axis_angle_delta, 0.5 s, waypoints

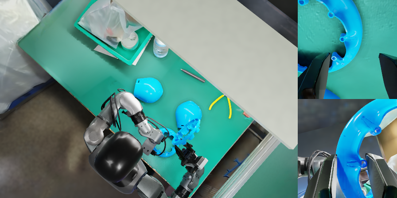R 192 -134 270, 21 78 59, 96 -7 -26, 28. L 160 -47 63, 1 0 -100, -5 100 0, 49. Camera 153 -15 1171, 11 9 -99, 62 -79 0

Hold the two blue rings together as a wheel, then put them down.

right gripper: 0.0
left position: -0.2 -0.3 -3.4; rotation: 0.71 0.68 -0.18 0.5; gripper: 5.0
